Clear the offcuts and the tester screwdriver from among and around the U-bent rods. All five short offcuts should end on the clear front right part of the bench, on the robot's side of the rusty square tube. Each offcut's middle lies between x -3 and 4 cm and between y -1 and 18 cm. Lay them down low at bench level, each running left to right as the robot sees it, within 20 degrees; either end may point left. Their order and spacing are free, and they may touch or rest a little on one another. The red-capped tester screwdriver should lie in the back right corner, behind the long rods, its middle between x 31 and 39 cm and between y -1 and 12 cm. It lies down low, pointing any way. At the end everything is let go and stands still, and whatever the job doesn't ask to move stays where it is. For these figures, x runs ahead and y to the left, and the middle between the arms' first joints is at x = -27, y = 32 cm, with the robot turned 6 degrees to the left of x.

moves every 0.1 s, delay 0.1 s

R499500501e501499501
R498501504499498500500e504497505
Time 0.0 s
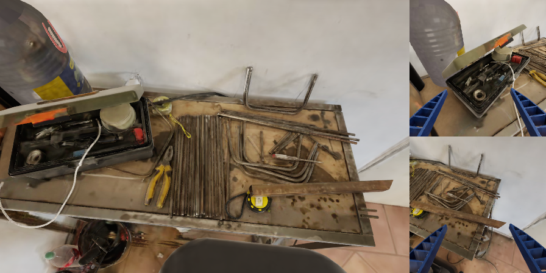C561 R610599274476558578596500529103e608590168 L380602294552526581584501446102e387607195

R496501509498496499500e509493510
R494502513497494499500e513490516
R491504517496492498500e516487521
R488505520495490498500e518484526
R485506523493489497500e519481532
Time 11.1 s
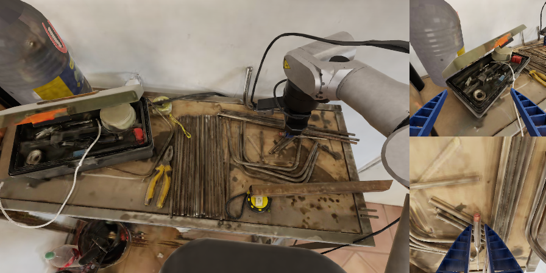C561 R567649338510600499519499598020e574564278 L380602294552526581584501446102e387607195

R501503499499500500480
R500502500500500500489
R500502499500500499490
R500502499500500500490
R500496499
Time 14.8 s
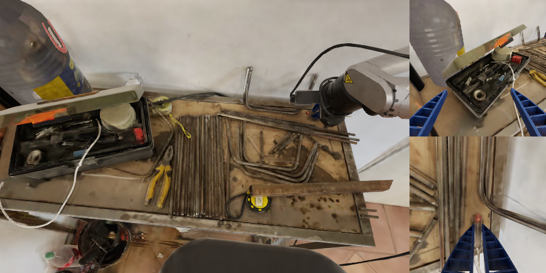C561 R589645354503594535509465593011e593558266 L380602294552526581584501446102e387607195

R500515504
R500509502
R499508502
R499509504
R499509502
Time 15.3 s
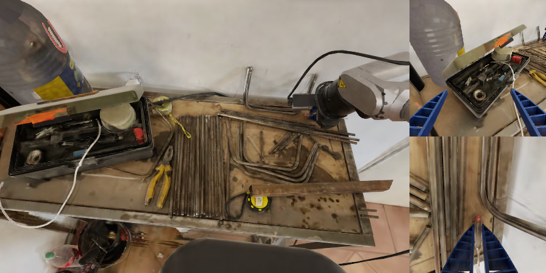C561 R590649355503594535509465593011e592561268 L380602294552526581584501446102e387607195

R499505501
R499504502
R498503501499499500514
R498502500499499500508
R499501500500500500505
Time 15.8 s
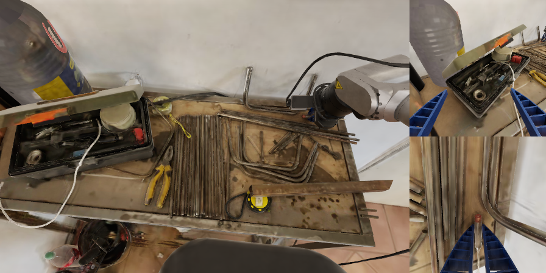C561 R589651356503594534509466594020e592562269 L380602294552526581584501446102e387607195

hold
hold
hold
R500495498
R500489496
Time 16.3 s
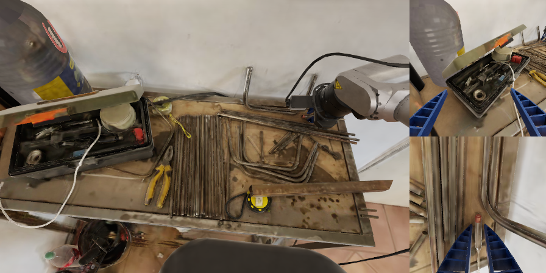C561 R589650355503594534509466594019e592561268 L380602294552526581584501446102e387607195

R500485496
R500485496
R500486495
R500486495
R500491497
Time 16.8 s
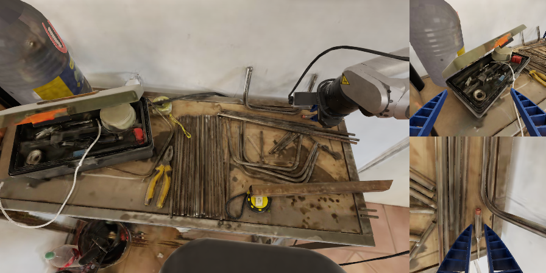C561 R589644353503594534509466594019e593558266 L380602294552526581584501446102e387607195

R500496499
hold
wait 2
R498500498499498499500e499500501
R488502491495492498500e497501502
R474502483491484498500e495502505
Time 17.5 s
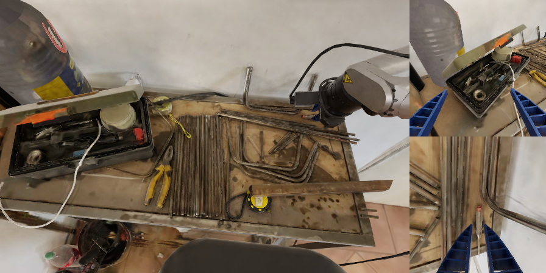C561 R588643351503595531504469595019e592557266 L380602294552526581584501446102e387607195

R463502476488477498500e493503506
R459501470486473499500e492504507
R458499466485470500500e492504507
R462497466486471500500e492504507
R467495469488474501500e493504506
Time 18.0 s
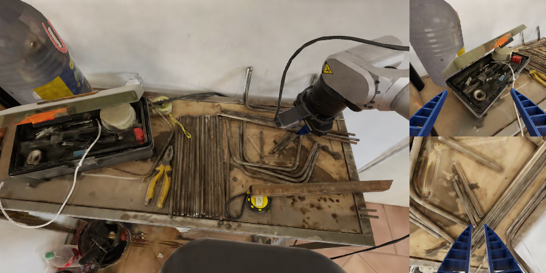C561 R567642334496600503452495588019e589559269 L380602294552526581584501446102e387607195

R474495475491478502500e495504505
R484497485494487502500e497502503
R492499493497495501500e498501502
R497500499
hold
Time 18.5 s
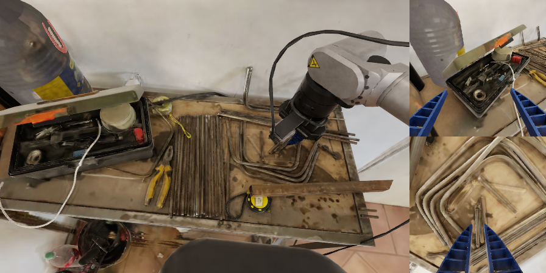C561 R561641328494600495439500579019e588560271 L380602294552526581584501446102e387607195

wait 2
R499506499
R499512498
R499515497
R500515497
R500509498
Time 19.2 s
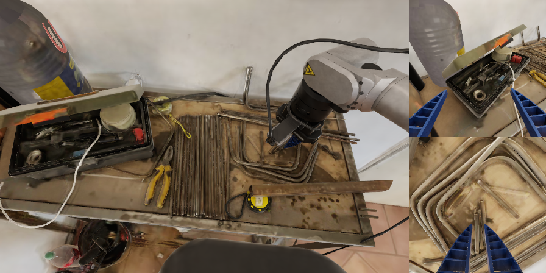C561 R561646328494600496438500579019e588561271 L380602294552526581584501446102e387607195

R501509498e497496500
R500511500e497497500
R502507500
R500503500
R500504499
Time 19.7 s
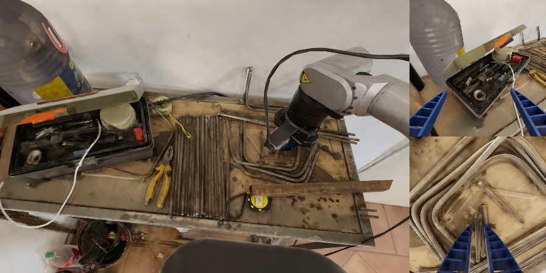C561 R561649327494600495439500579019e587561271 L380602294552526581584501446102e387607195

R500504499500500500481
R500502499500500500481
R501501500500501500493
R501501500500501500494
R501501500500500500494
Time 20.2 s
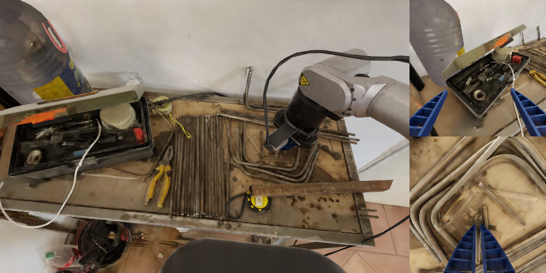C561 R560650327494600495439500579007e587561271 L380602294552526581584501446102e387607195

R498499498
R495497496
R495497496
R498492499
R499488500
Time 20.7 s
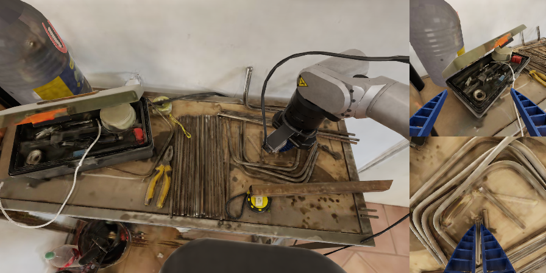C561 R559649326494600495439500579007e587559271 L380602294552526581584501446102e387607195

R499486501
R499485501
R499485502501508499494e494487496
R499485502501516499494e493485495
R501490502501510498494
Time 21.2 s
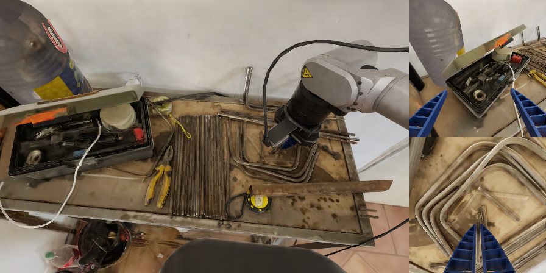C561 R559643326494600496449501586007e586557270 L380602294552526581584501446102e387607195

R501496501
R499499501
hold
hold
hold
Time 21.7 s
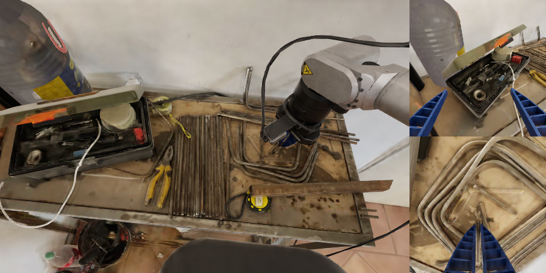C561 R559642326495600496450501587007e586555268 L380602294552526581584501446102e387607195

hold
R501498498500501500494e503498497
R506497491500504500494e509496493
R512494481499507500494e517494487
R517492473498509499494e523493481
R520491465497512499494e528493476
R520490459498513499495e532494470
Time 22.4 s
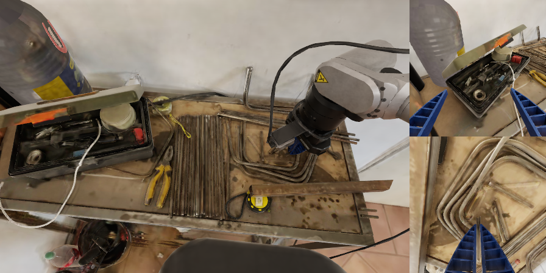C561 R566639315496600494464504593000e593553262 L380602294552526581584501446102e387607195

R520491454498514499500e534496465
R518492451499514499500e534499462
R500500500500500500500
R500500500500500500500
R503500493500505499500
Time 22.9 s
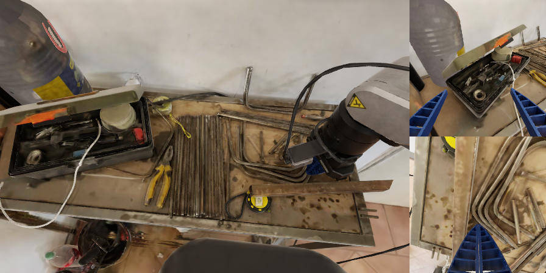C561 R571637303497600493479506598000e603552252 L380602294552526581584501446102e387607195

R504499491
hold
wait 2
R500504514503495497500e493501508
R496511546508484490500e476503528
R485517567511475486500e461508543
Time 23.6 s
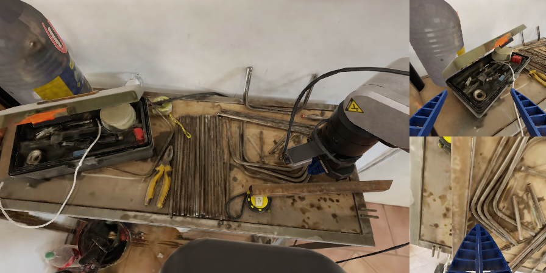C561 R572639313508600501466502594000e599552256 L380602294552526581584501446102e387607195

R479516554509479489500e465510536
R487509523503490495500e483506517
R496503504
hold
hold
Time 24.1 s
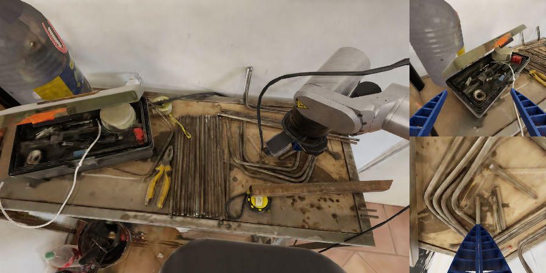C561 R568642323515599508454500589000e591554265 L380602294552526581584501446102e387607195

hold
R498507500500500501518
R498512500500500501518
R499515498500500500513
R500515498
R500510498
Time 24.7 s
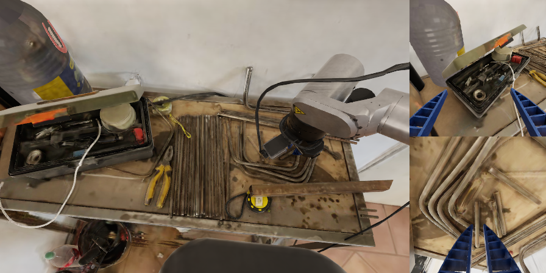C561 R567647323514599508454500589017e591555266 L380602294552526581584501446102e387607195

R501509499e495497501
R501510501e495497502
R502507501
R501504501
R501504500
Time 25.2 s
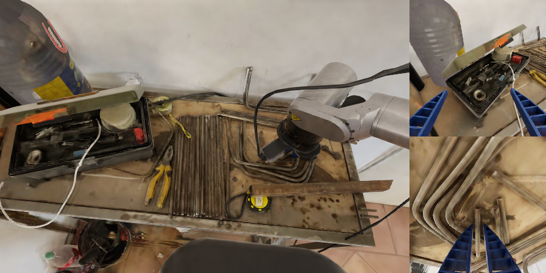C561 R567650323514599508454500589017e590555267 L380602294552526581584501446102e387607195

R501503500500500500483
R501502500500500500483
R501501500500500500493
R501501500500500500493
R501501500500500500493
R501495500
R501490499
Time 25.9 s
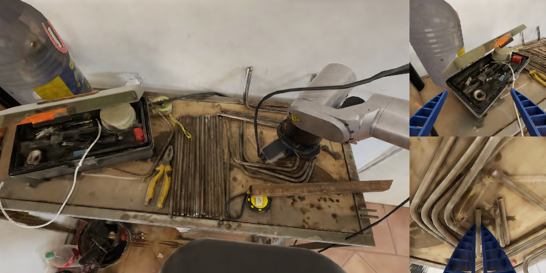C561 R567651323514599508453500588008e590555267 L380602294552526581584501446102e387607195

R500485500
R499483502
R498482502500508502493
R498483502500516504493
R499489503500510503493
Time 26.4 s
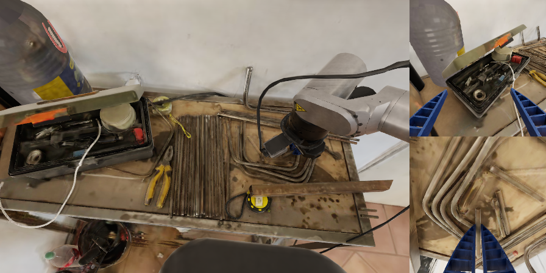C561 R568644322512599505465500594008e590553265 L380602294552526581584501446102e387607195

R499495502e497494498
R499498501e497495498
R500497502
R499498501
R499498501
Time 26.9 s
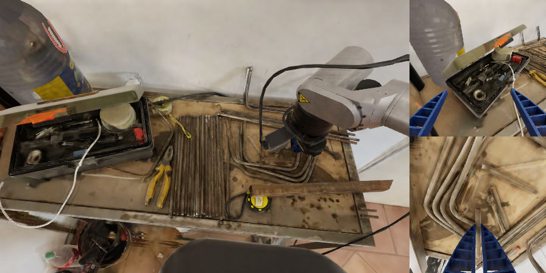C561 R568643323512599505466500594008e589552265 L380602294552526581584501446102e387607195

R499498500
hold
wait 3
R503499497500501500493e503499497
R512495489500504500493e511496489
R524490478500508500493e522493479
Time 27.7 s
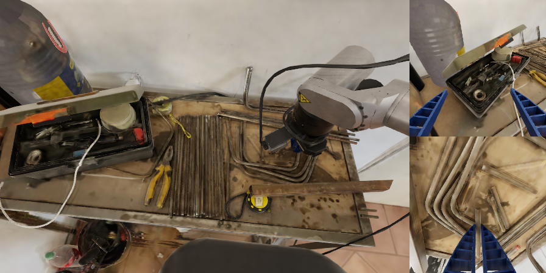C561 R569642321511599504468499595008e592552262 L380602294552526581584501446102e387607195

R533487466500512500493e531492468
R535487456500514501493e537495460
R532490447499514502493e540500453
R525495443499514503493e539506450
R517500442500513505493e537513449
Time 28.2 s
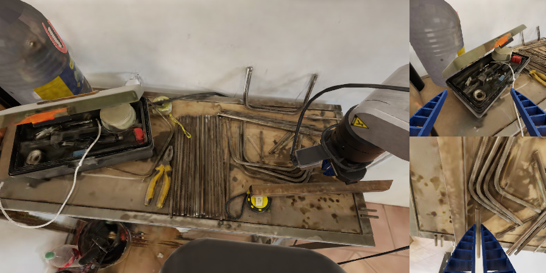C561 R585637294509600500495500600008e609553241 L380602294552526581584501446102e387607195

R509504444500511506493e533520450
R502508451500509506493e527524457
R497509460500507505493e520524466
R495508469500505504493e514520475
R496505482500502503493e508513484
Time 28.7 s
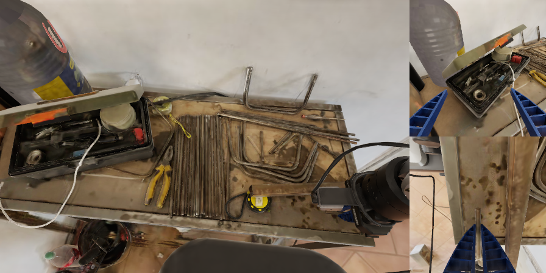C561 R585640274501600500509500600008e619560224 L380602294552526581584501446102e387607195

R498502493e503505493
hold
hold
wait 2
R500506500
R500512500
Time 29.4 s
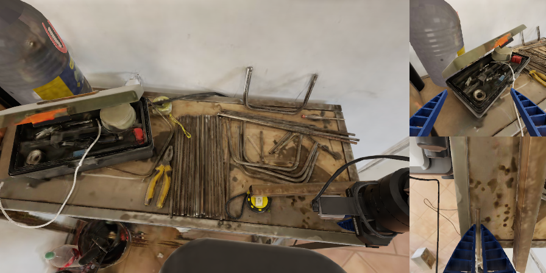C561 R584641273500600500509500600008e621563221 L380602294552526581584501446102e387607195

R500515499
R500515498
R500515498
R500516499
R500515499
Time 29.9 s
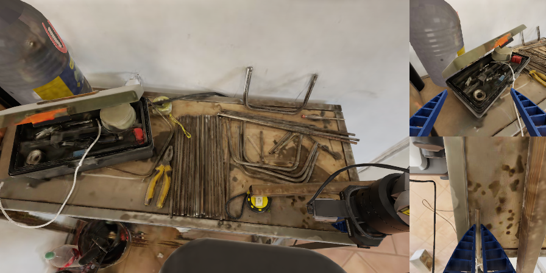C561 R584649273500600500509500600008e621563222 L380602294552526581584501446102e387607195

R501514498
R501510498
R500506498
R500503500500500500514
R500501500500500500505
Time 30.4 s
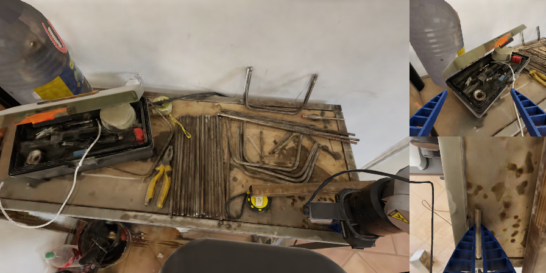C561 R584652272500600500509500600010e621563223 L380602294552526581584501446102e387607195

hold
hold
hold
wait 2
R500495500
R500489500
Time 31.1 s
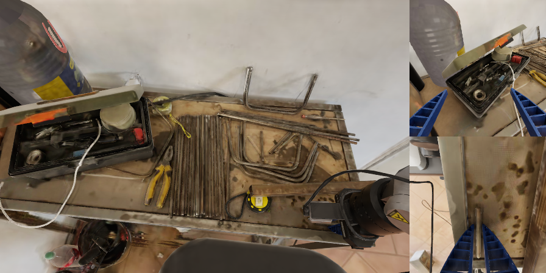C561 R584652272500600499509501600013e621563223 L380602294552526581584501446102e387607195

R500485502
R500484503
R500484503501492500500
R500485503501484500500
R500485502501482500500
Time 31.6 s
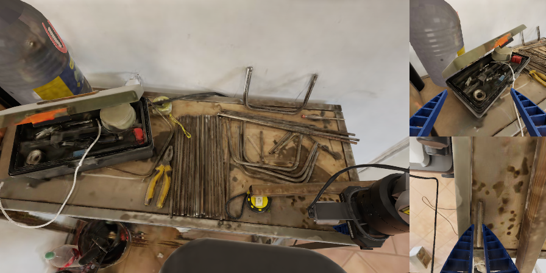C561 R584645272500600499497501600013e621563222 L380602294552526581584501446102e387607195

R500485502501482500500
R500490502501490500500
R500496502
hold
hold
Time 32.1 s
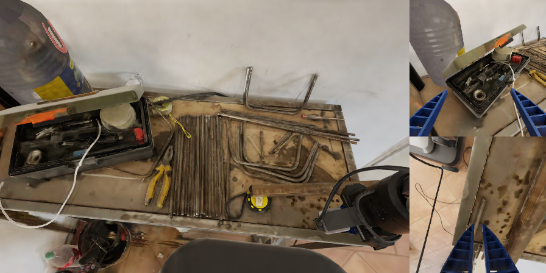C561 R584641272500600500482500598013e620562222 L380602294552526581584501446102e387607195

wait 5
R501499503e499499502
R501497510500498499500e496494508
R500494519499495499500e491486519
R497493529498492498500e486481529
R494493538498491498500e480479537
R488495545499489498500e475480543
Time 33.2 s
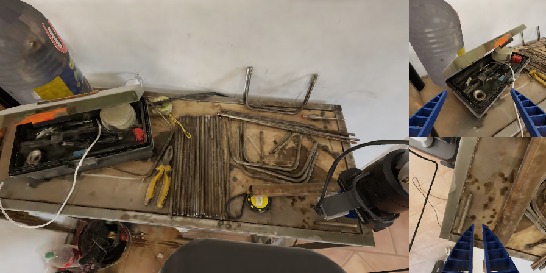C561 R583637286502600498469502595013e613556234 L380602294552526581584501446102e387607195

R483497550499487498500e469483547
R474500552499485499500e465488550
R467504553500485500500e461494549
R461509550500485501500e459499546
R459512545500485501500e460504542
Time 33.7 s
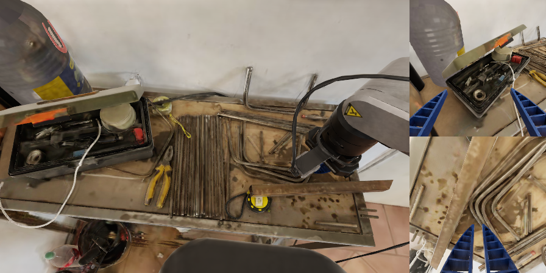C561 R570638310503600499446502584013e599551255 L380602294552526581584501446102e387607195

R459514538501486501500e463508536
R462514529501488502500e468510528
R470512520500491502500e475509520
R482508512500495501500e484506512
R492504505e493503506
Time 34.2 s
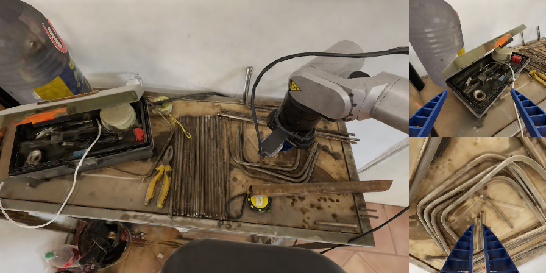C561 R554643324500600500431500572013e586554268 L380602294552526581584501446102e387607195

R498502501
R499502500
R500502499
R500502499
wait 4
R500506500500500500507
R500512500500500500507
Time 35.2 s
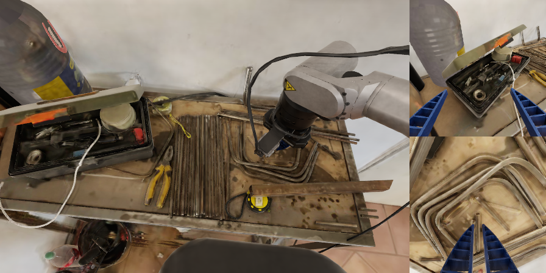C561 R553645325500600501431499572017e584555270 L380602294552526581584501446102e387607195

R500515499499500500505
R501515499
R501509500
R501509499
R501510500
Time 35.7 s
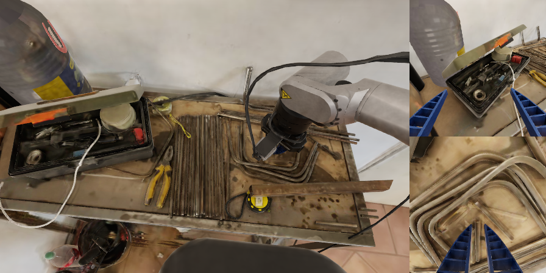C561 R553650325499600500431499572019e584557271 L380602294552526581584501446102e387607195

R501508499
R501505499
R501504500
R501503499500500499481
R501501500500500499481
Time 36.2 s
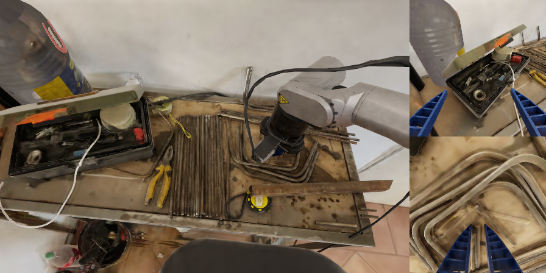C561 R553652325500600500431500572009e584558271 L380602294552526581584501446102e387607195

R500500500500500500492
R501500500500500500493
R501500500500500500493
R501500500500500500493
R501494500
R501489500
R500484501
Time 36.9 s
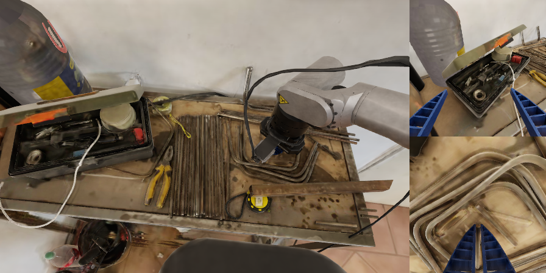C561 R553651324500600500431501572007e584557271 L380602294552526581584501446102e387607195

R499483501
R498483502501508500493
R498484502501516500493
R499490502501510500493
R500496501
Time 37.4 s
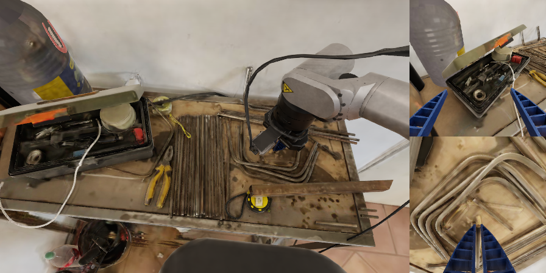C561 R553644325500600500441500581007e584554269 L380602294552526581584501446102e387607195

hold
hold
R503498498500502500493e503499498
R512493490500506499493e510495491
R524488480500511498493e520490482
R532484470499516498493e529488473
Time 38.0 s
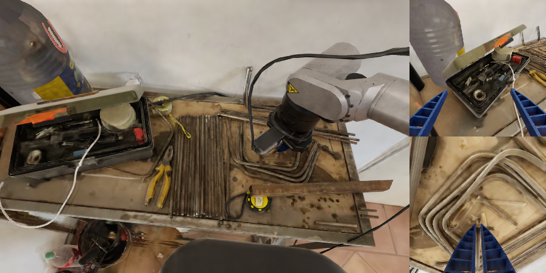C561 R558642320502600500449501586007e589552264 L380602294552526581584501446102e387607195

R536484460499520499493e535489465
R535486453500521499493e539491458
R532489448501521499493e540496454
R525493446501521500493e538503453
R518498447501519501493e534509454
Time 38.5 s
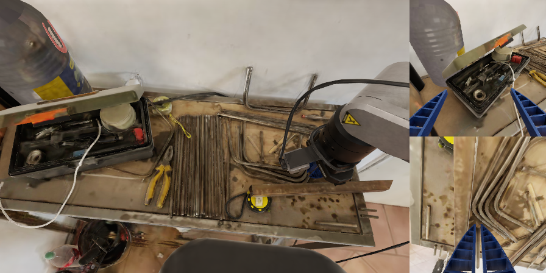C561 R574636296503600499487502599007e605550246 L380602294552526581584501446102e387607195

R511502452501516502493e529513459
R506503460501513502493e523515465
R502503470501509502493e517514474
R500503482501505501493e510509484
R500501493e504504493
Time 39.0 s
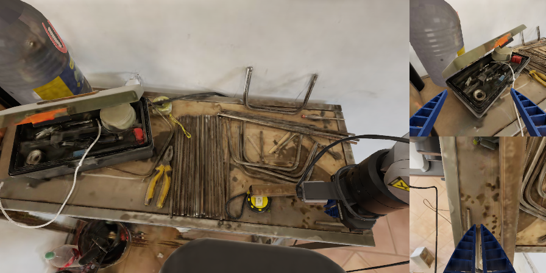C561 R577637277500600499509501600007e616555230 L380602294552526581584501446102e387607195

hold
hold
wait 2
R500506501
R500512500
R500515499
